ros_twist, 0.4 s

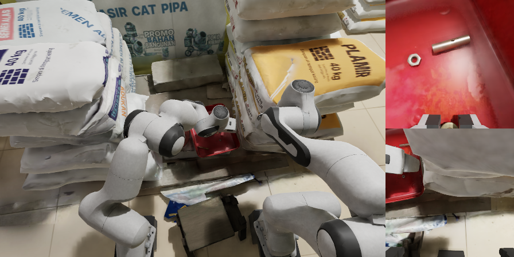R 332 -319 423, 1 2 -100, 2 -100 -2, 78. L 504 -109 126, 20 -4 -98, -17 -99 0, 15. Camera -152 43 1302, 50 -1 -87, -5 -100 -2

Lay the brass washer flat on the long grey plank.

right_twist: {linear: {x: 0.000, y: 0.000, z: 0.000}, angular: {x: 0.00, y: 0.00, z: 0.00}}
right_gripper: {position: 0.078}
left_twist: {linear: {x: -0.237, y: 0.129, z: 0.061}, angular: {x: 0.00, y: -0.01, z: -0.01}}
left_gripper: {position: 0.012}
